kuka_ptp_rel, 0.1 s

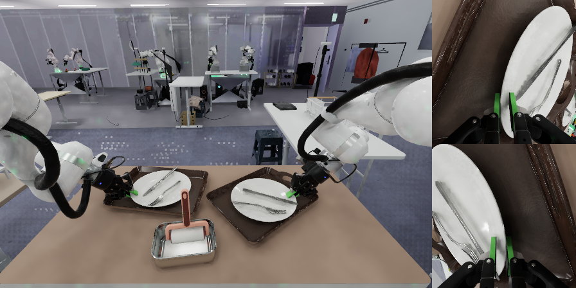R joints 21 18 -25 -121 52 114 -41, 532 -294 28, -5 65 -76, 6 -75 -65, 16. L joints -28 8 34 -137 -72 133 36, 536 355 28, 29 -58 -76, 34 -68 65, 16. Camera -113 -2 573, 90 2 -44, 2 -100 -1

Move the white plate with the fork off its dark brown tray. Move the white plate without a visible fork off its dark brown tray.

R: PTP_REL {A1 -1.34, A2 0.65, A3 0.14, A4 0.57, A5 1.85, A6 -2.56, A7 -1.70}
R: GRIP(0.4)
L: PTP_REL {A1 1.21, A2 0.12, A3 0.23, A4 -0.20, A5 -2.56, A6 -2.73, A7 2.99}
L: GRIP(0.0)
